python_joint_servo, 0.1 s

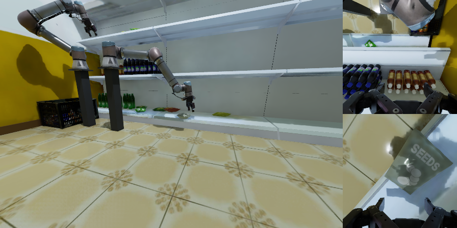R joints 15 5 50 -155 -86 -24, 353 -929 -895, 11 -15 -98, 76 65 -1, 87. L joints 50 -146 113 -78 -72 -36, 262 271 -36, 47 1 -88, 0 100 1, 87. Camera -991 -1208 -608, 91 35 -23, 36 -93 0
right.servo_j([0.267, 0.096, 0.876, -2.704, -1.505, -0.426])
right.gripper.move(0.087)
left.servo_j([0.873, -2.548, 1.975, -1.364, -1.260, -0.627])
left.gripper.move(0.087)

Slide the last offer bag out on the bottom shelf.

right.servo_j([0.278, 0.106, 0.854, -2.670, -1.504, -0.450])
left.gripper.move(0.088)
